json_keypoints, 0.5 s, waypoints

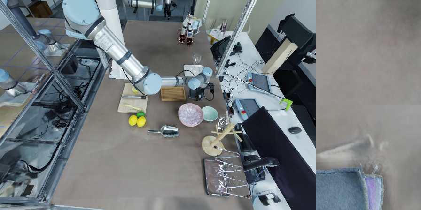R 740 -351 26, 0 -1 -100, -5 -100 1, 39. L 430 841 186, -2 -4 -100, 48 -88 2, 88. Camera 427 -1132 991, -3 58 -82, 100 6 1
{"right": {"points": [739.8, -350.3, 145.9, 741.0, -321.6, 25.7, 738.3, -380.4, 26.1]}, "left": {"points": [433.0, 845.5, 306.1, 456.3, 794.1, 187.3, 404.7, 888.5, 185.1]}}

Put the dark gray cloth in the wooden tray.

{"right": {"points": [739.9, -350.1, 139.9, 741.0, -321.1, 19.8, 738.3, -380.0, 20.1]}}
